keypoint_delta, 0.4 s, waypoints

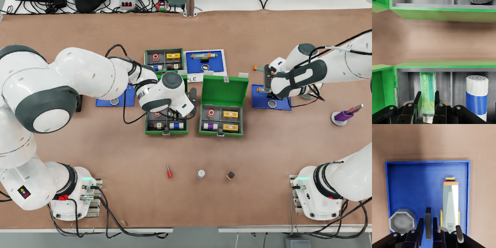R 430 1006 524, -1 100 0, 9 0 100, 18. L -58 1011 433, 0 100 8, -2 8 -100, 23. Camera 1034, -1 94 35, 100 1 0

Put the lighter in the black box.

R500500500500500495501500504 L500500502500498522499502477
